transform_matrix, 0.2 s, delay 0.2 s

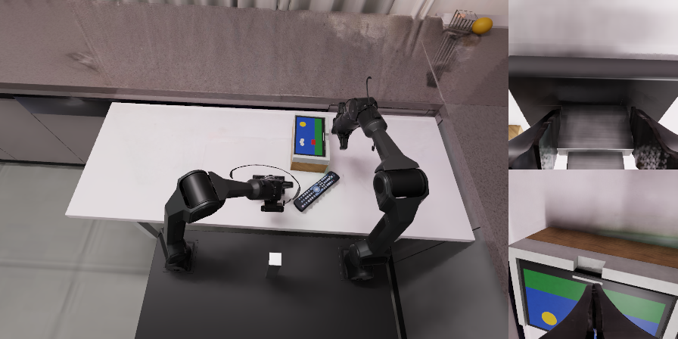R 417 -228 161, 32 5 -95, -95 -2 -32, 0. L 262 3 41, 51 2 -86, -3 100 0, 50. Camera -181 37 947, 48 2 -88, 5 -100 0
right matrix: 0.039 -0.947 0.319 0.417 -0.998 -0.023 0.054 -0.228 -0.044 -0.321 -0.946 0.161; gripper: 0.000
left matrix: -0.862 -0.028 0.506 0.262 -0.023 1.000 0.016 0.003 -0.507 0.002 -0.862 0.041; gripper: 0.050

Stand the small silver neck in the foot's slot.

right matrix: 0.038 -0.947 0.319 0.426 -0.998 -0.022 0.054 -0.228 -0.044 -0.321 -0.946 0.144
left matrix: -0.865 -0.036 0.501 0.262 -0.028 0.999 0.024 0.002 -0.502 0.007 -0.865 0.044; gripper: 0.089
